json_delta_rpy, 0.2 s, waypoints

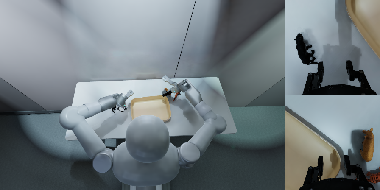R 558 -201 135, 27 39 -88, 69 -72 -11, 39. L 448 180 120, 23 9 -97, -54 -82 -21, 43. Camera -94 16 1294, 49 -1 -87, -4 -100 -1

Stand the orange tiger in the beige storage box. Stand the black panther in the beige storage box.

{"right": {"position": {"x": 2.0, "y": -20.7, "z": -1.7}, "rotation": {"roll": -0.1, "pitch": 1.6, "yaw": -9.0}, "grip": 0.57}, "left": {"position": {"x": 15.7, "y": 46.5, "z": -7.4}, "rotation": {"roll": 0.8, "pitch": -2.5, "yaw": 5.3}}}
